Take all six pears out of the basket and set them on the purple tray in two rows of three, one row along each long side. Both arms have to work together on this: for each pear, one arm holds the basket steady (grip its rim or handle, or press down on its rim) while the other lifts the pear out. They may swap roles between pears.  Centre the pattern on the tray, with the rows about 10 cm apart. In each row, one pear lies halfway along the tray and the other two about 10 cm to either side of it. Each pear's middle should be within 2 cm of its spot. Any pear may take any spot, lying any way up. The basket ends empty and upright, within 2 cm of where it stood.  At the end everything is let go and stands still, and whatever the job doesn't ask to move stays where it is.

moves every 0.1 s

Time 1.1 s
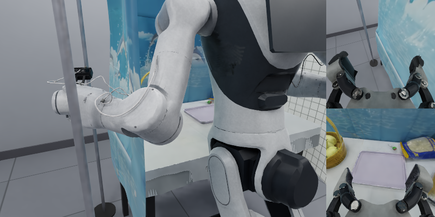C521 R587575546449531580585503553121e668550427 L430572473502530595600494500121e498546361

R486503495499497499500 L503508492495498498494
R472505489499495497500 L506515484491496496494
R478503492500496498500 L505511487493497497500e498481481
R477502492499495499500 L505511487493497497490e495478481
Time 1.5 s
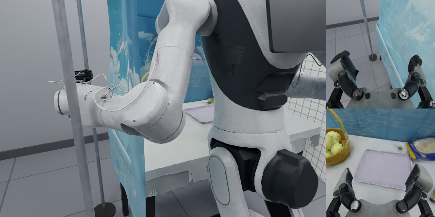C521 R579577542446534577582501558121e666552429 L431577469498538592599490506114e499542356

R471505490499494497500 L509516484490497496491
R465505487499493497500 L510519481488497495494
R477503492499496499500 L506510489493498497500
R477503492499496498500 L505509489493498498492
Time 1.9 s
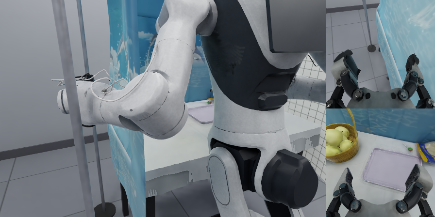C521 R568579538441537572577499564121e664555433 L434583463497550586598486512106e499537352

R471506490499494497500 L506513485491496496492e501487490
R465505487499493498500 L507516482490495495495e502486490
R478503492500496498500 L506511488493498497500
R477502492499496498500 L506509489493498497492
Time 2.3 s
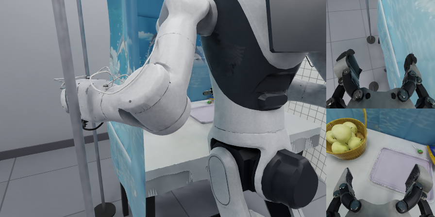C521 R557581533438541567572496569121e660559436 L436589456496560580597482519098e500533349

R470505490499494497500 L505512486491496496492
R464504488499493498500 L507515483489496496494
R477503492499496499500 L505509490493498498500
R477502492499496499500 L505509490494498497492
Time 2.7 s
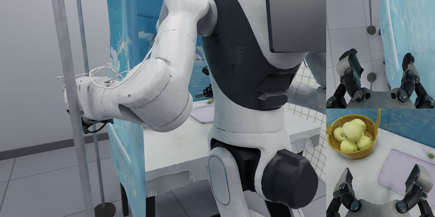C521 R546583529434544561567495574121e655563440 L438594451495570571595480526091e500530347

R471505489499494497500 L506513486491496496492
R464505487499493497500 L507515483489496495495
R477502492500496499500 L506508491493498497500
R477502492500495499500 L505509490493498497492
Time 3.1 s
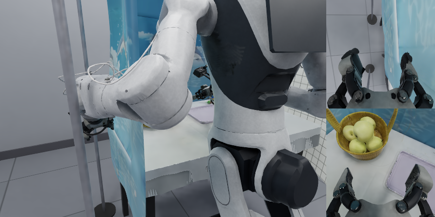C521 R535586524432547556561494579121e648566443 L440600445496579562592479533084e500529346

R471505489499494497500 L507514486490496496492
R466505488499494497500 L508516483489496495495
R469503489499494498500 L510518481487495494492
R473503490499495498500 L511522476485494493492
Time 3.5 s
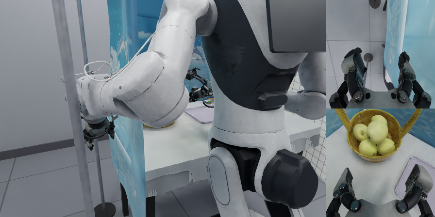C521 R523588519429551549554493584121e641569446 L443607436498589546587479544073e498527346

R484501495500497499500 L513523476484494493488
R494500498 L511523475483493493491
L511523475483494493487
L510524475484494493491
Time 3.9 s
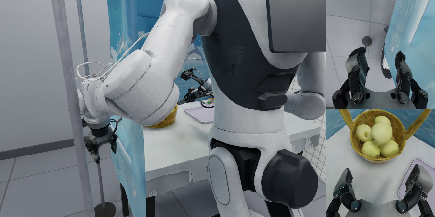C521 R521588518429551548552493585121e639570447 L448617424504597523580483557059e493527348

L511524474485494493487
L512523474486494494491
L509518480490496495495
L511517480492497496492
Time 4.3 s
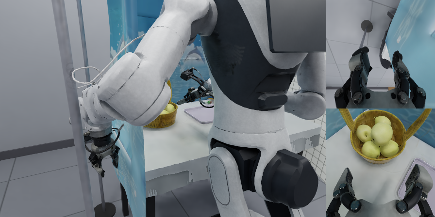C521 R520588518429551548552493585121e639570447 L452626414511599507575487565048e490528349

L513519476492497497492
L517521473492497497495e498495498
L512515481495497498500e496494498
L513514480496499498500
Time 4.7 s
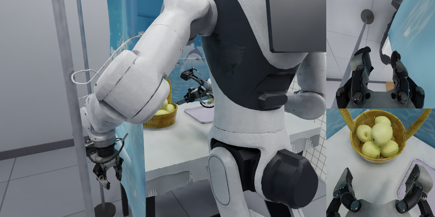C521 R520588518429551548552493585121e639570447 L457633405514599499572491569042e490527349

L516517476497499499500
L520520471496498499500
L515513480497499499500
L515512481499499499494
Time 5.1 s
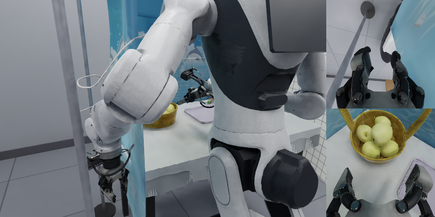C521 R520588518429551548552493585121e639570447 L463639397514599496571493570041e493526347

L518515477500500500494
L523518470
L516512480
L516511480501500501500
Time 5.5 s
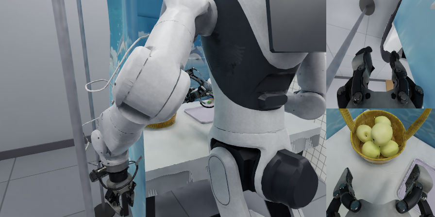C521 R520588518429551548552493585121e639570447 L469644389513599497571493570037e499524344

L519514477503501502500
L527517470501500501500
L518511479
L518511480501500500500
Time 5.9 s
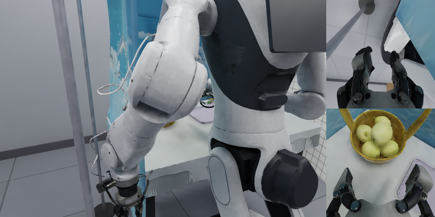C521 R520588518429551548552493585121e639570447 L477649381511599499572493569037e505522342

L518514478503501501500
L525516470501501501500
L517511479
L518511480501500500500
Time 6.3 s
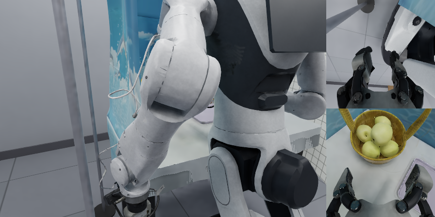C521 R520588518429551548552493585121e639570447 L483655373509600502573492568037e510520341

L519513478503501502500
L526516470502500501500
L519511479
L521508483502501503500
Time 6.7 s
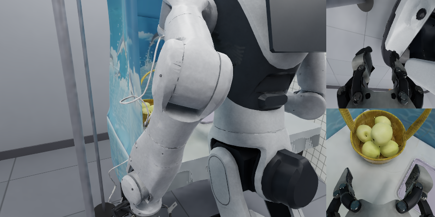C521 R520588518429551548552493585121e639570447 L490659365505600506574492566037e515520340

L526507485505504506500
L526505484502502502500
L522495499503503506500e521492499
L521487514507506512500e528487499
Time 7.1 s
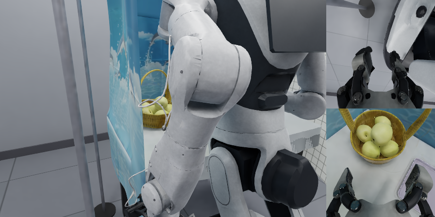C521 R520588518429551548552493585121e639570447 L498659364495599513579496561037e522517340

L525482522507505511500
L517479525506504509500
L512477529506504509500
L508486516503503506500
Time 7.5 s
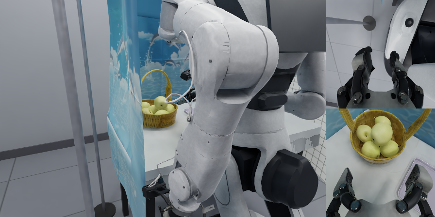C521 R520588518429551548552493585121e639570447 L503651374482596521583503555037e530511340

L509487517503503505500
L507482524504504508500
L511478530506504509500
L508485519504502506500
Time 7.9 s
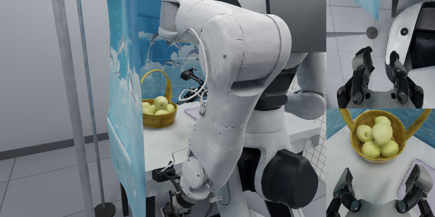C521 R520588518429551548552493585121e639570447 L506643383473592528586510551037e534508340

L509486518504502506500
L508481524505504508500
L511478529505505508500
L507485519503503506500
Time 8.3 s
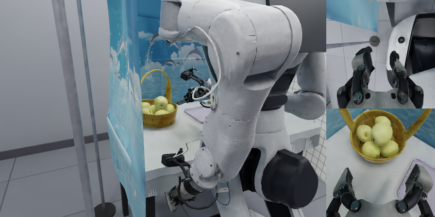C521 R520588518429551548552493585121e639570447 L508635393465587535587516546037e538506340

L505485519505502505500
L504480524506504506500e495496498
L505476529507504506500e492496497
L505484520505503503500
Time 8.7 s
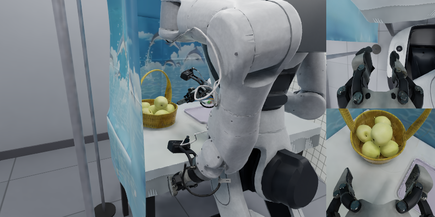C521 R520588518429551548552493585121e639570447 L509627402460580544588520544037e537505340

L502484519506503502492
L498479524508504502492
L497475529509504502495
L498483519506503502500e484499496
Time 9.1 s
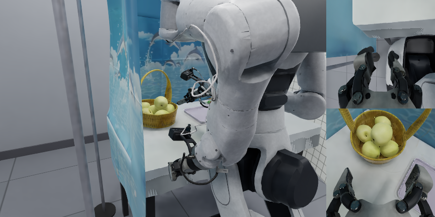C521 R520588518429551548552493585121e639570447 L508619412459574554589519542030e535503339

L496484518507503500493e478499494
L494479524510505498493
L491475529512505498495
L493484517507503499500
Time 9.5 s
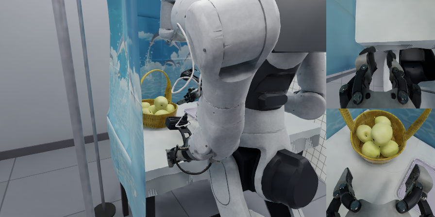C521 R520588518429551548552493585121e639570447 L506611421464567565592512538023e527502337

L492485518507502499492e480501497
L491482525509503497493e474503497
L490479532511504497495
L492485522508503499500
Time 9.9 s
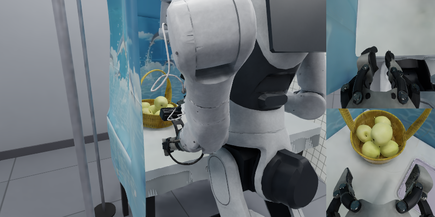C521 R520588518429551548552493585121e639570447 L503604430469560574593504536016e519503336

L492489522507502499494
L491489529507502498495e482513501
L488486535508503499500e480517502
L493490525506503500500
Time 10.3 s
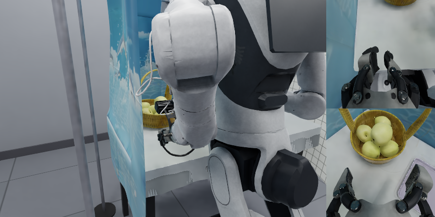C521 R520588518429551548552493585121e639570447 L500600441473553580595499533012e514508337

L493494525505501500500
L492496531506501499500
L490493538507502499500
L493495526505501499500
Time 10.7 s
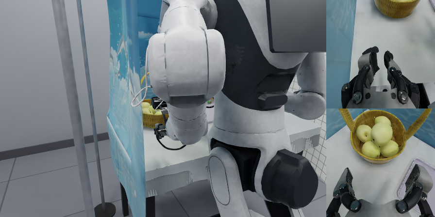C521 R520588518429551548552493585121e639570447 L497598453475548584595495530012e512516339

L493496526505501500500
L493498531504501500500
L491497537505501500500
L494497526504501499500
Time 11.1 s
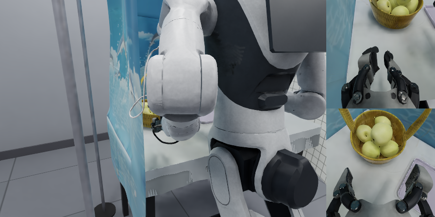C521 R520588518429551548552493585121e639570447 L494597465477543588596493529012e511525343

L494498525504501499495
L492499530504501499495
L491498537506501500500
L494498526504501500500
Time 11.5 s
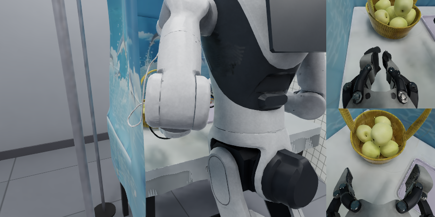C521 R520588518429551548552493585121e639570447 L491596476479537590596491527005e509534348

L494499525504501499500
L493499531505501499500
L491498537505501500500
L494498525503501500500
